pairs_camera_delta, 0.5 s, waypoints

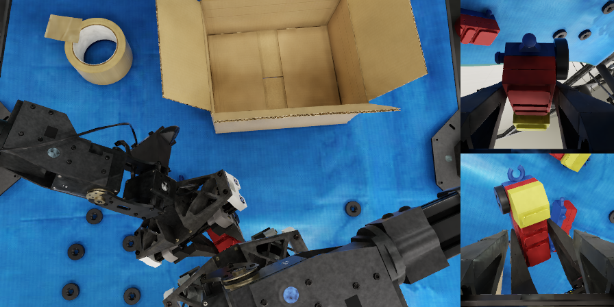R 5 142 458, -5 18 98, -89 43 -13, 49. L -8 119 517, 57 47 67, 78 -57 -27, 31. Camera 681, 2 -21 -98

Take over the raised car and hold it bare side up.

R: position x=+4 y=-5 z=+24 rotation rx=+1.1 ry=-0.9 rz=-6.6 grip=+1 | L: position x=+0 y=+7 z=+5 rotation rx=-9.5 ry=-22.2 rz=+3.4 grip=-11
